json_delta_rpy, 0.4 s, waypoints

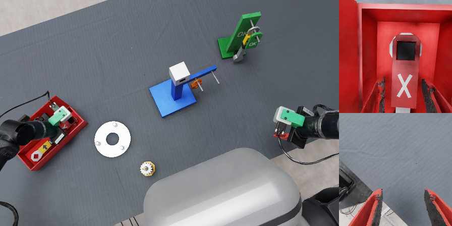R 181 -317 205, 27 26 -93, 69 -73 0, 40. L 493 345 37, 16 -21 -96, -91 -40 -6, 37. Camera 204 34 919, 21 -9 -97, -39 -92 0

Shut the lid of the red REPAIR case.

{"right": {"position": {"x": -0.1, "y": 0.1, "z": -0.7}, "rotation": {"roll": 0.0, "pitch": -0.1, "yaw": 0.7}}, "left": {"position": {"x": -5.3, "y": 13.1, "z": 50.0}, "rotation": {"roll": -0.8, "pitch": 0.0, "yaw": 0.3}, "grip": 0.33}}
